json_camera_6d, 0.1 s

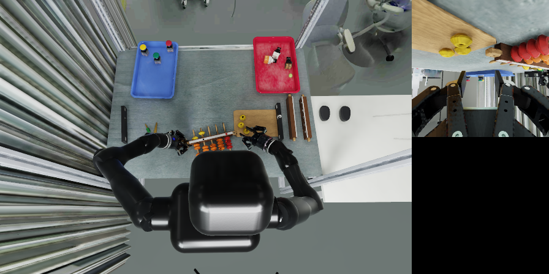R 201 -28 1234, -60 -41 69, -69 69 -19, 47. L -92 36 1279, 61 9 78, -23 -93 29, 21. Camera 1247, -2 -30 -96
{"right": {"position": [0.201, -0.028, 1.234], "rotation": [0.400, 0.595, 0.697, -0.694, 0.694, -0.195], "gripper": 0.047}, "left": {"position": [-0.092, 0.036, 1.279], "rotation": [-0.756, 0.356, 0.549, -0.229, -0.930, 0.289], "gripper": 0.021}}

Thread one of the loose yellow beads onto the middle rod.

{"right": {"position": [0.201, -0.026, 1.235], "rotation": [0.398, 0.600, 0.694, -0.696, 0.690, -0.197], "gripper": 0.048}, "left": {"position": [-0.091, 0.046, 1.277], "rotation": [-0.754, 0.363, 0.548, -0.231, -0.927, 0.295], "gripper": 0.000}}
